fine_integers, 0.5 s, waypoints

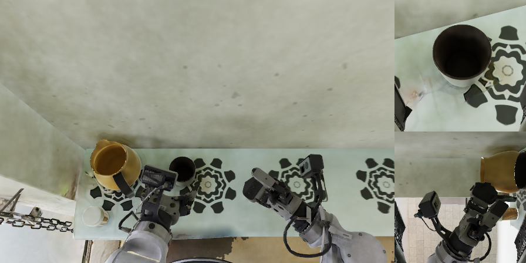R 329 -96 193, 64 77 -2, 0 -3 -100, 103. L 338 75 126, 84 -23 -50, -27 -96 0, 101. Camera 188 16 762, 41 1 -91, 0 -100 -1
32949,-9566,19279,-15244,5372,-5549,10257,33816,7451,12626,25844,-3494,14989,10066

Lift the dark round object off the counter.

32935,-9114,19277,-15097,5423,-5466,10144,34019,7373,11790,25852,-3471,15010,10043
